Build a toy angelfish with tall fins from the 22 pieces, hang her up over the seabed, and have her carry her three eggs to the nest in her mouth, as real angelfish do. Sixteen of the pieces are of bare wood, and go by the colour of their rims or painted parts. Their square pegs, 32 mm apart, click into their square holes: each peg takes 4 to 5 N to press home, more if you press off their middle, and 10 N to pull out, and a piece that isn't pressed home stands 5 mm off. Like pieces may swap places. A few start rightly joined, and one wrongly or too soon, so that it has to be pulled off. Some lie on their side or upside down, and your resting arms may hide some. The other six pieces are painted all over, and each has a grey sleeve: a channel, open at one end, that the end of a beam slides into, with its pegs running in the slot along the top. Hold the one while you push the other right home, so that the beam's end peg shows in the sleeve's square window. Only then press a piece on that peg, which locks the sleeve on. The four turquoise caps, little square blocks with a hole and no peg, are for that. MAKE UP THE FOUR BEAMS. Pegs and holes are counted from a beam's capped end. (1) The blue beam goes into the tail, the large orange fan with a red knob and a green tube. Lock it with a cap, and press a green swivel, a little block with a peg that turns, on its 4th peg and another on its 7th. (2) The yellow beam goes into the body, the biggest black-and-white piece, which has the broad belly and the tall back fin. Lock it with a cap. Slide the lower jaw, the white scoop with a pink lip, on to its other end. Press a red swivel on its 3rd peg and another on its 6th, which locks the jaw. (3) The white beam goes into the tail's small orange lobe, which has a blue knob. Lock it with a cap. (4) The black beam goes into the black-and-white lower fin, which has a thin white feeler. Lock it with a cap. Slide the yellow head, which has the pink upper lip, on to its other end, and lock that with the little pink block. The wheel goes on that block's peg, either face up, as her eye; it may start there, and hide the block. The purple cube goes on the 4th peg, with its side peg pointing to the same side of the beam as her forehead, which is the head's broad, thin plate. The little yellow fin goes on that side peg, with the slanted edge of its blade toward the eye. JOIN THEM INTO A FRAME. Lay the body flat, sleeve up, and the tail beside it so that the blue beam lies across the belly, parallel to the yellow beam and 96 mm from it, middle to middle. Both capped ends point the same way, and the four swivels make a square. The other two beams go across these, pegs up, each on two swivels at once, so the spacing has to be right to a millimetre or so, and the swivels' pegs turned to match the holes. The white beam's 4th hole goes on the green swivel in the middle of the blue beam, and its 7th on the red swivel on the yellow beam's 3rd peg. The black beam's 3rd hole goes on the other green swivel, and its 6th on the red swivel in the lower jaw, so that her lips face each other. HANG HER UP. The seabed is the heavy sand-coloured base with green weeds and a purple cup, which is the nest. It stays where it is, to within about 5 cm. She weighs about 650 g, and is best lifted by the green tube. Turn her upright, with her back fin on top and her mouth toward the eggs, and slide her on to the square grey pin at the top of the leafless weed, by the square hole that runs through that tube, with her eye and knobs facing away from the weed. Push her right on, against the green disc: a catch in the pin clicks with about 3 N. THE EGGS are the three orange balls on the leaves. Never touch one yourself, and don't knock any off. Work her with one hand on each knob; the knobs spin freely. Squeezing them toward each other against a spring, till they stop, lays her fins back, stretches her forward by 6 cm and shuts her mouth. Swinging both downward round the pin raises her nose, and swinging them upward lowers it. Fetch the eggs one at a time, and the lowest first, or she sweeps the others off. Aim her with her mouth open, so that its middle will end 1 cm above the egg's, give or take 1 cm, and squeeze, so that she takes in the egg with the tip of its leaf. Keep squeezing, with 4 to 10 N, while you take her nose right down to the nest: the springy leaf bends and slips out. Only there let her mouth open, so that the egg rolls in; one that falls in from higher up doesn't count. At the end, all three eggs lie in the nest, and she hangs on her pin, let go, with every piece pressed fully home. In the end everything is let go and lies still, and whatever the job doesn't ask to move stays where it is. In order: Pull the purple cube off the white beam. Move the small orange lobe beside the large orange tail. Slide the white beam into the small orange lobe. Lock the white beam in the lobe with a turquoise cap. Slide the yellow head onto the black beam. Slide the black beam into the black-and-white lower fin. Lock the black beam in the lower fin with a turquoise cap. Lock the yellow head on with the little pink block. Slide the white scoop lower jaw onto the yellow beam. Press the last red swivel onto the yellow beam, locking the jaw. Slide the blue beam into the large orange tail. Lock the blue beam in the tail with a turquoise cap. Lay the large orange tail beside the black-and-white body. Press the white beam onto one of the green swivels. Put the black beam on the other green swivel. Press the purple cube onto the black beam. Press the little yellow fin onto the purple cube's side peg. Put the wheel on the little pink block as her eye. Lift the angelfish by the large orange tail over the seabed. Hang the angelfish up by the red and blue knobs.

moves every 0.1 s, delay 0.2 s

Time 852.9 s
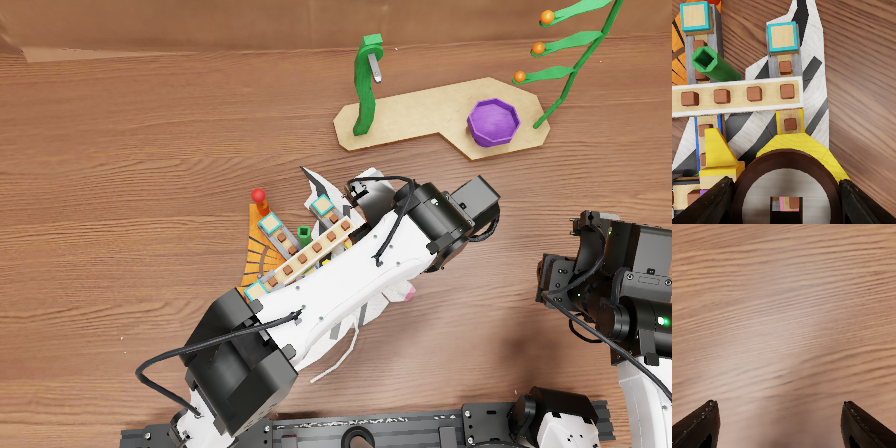C570 R578683301505587549599501488060 L510685316470587538580502560051

R501497501 L502508499506495500490
R500497501 L500507501505497501490
R500497501 L498506500504498502490
R501497501 L497508499504499503490
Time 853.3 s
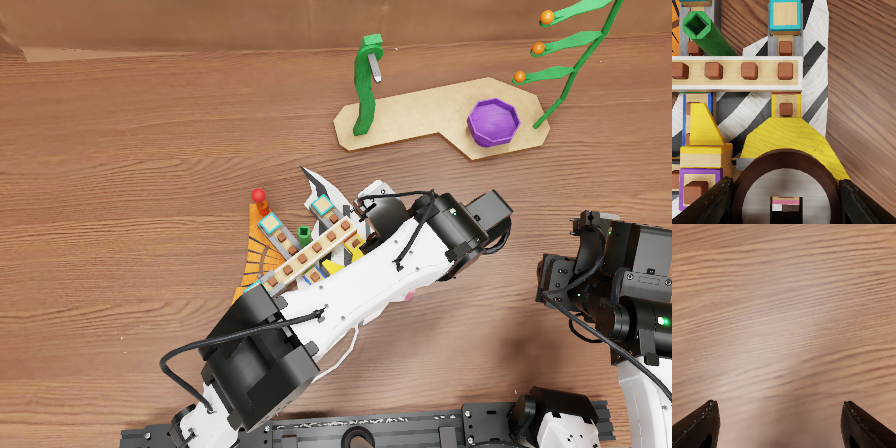C570 R578683301505587549599501488060 L512688315468587537576500565051

R501497501 L497509499504499503490
R500497501 L496510498504500503490
R500497501 L496511498504500503490
R501497501 L496509498503500503490
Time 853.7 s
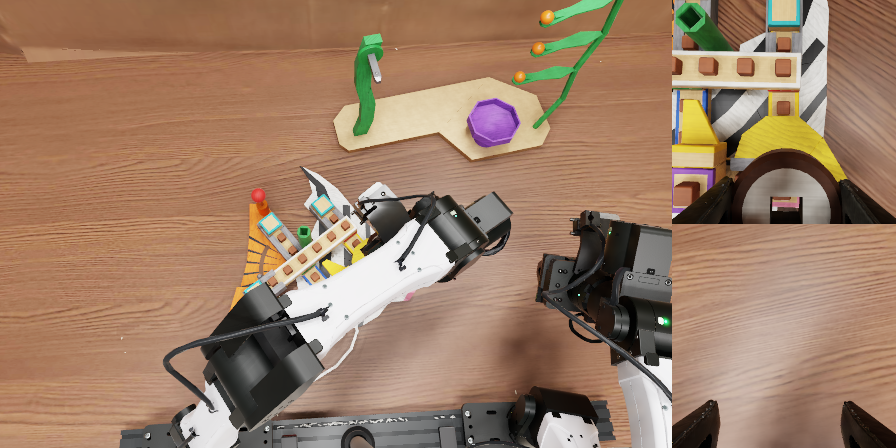C570 R578683301505587549599501488060 L512691315468587537576500566051

R501497501 L496505499503500503490
R500497501 L496503499503500503490
R500497501 L496503499503500503490
R501497501 L496503499504500503490
